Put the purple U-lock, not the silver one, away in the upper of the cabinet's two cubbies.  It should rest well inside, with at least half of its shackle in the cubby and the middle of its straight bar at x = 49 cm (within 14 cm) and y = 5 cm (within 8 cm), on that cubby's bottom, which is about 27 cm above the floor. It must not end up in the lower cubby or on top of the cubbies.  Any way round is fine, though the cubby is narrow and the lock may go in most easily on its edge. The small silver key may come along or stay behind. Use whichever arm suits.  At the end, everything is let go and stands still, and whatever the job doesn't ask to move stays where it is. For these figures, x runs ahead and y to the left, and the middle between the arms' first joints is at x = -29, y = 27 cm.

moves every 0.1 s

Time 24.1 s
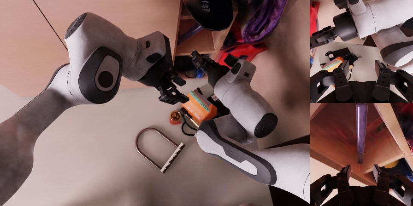C572 R536683353463545581579561503045e591610218 L522660311570570485508470405051e411607221

hold
hold
hold
hold
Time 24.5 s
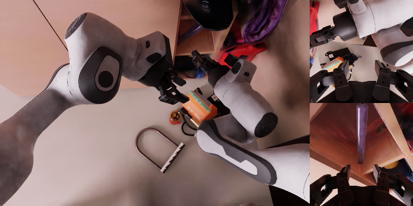C572 R536682353463544582579561503045e591610218 L522660311570570485508470405051e411607221

done
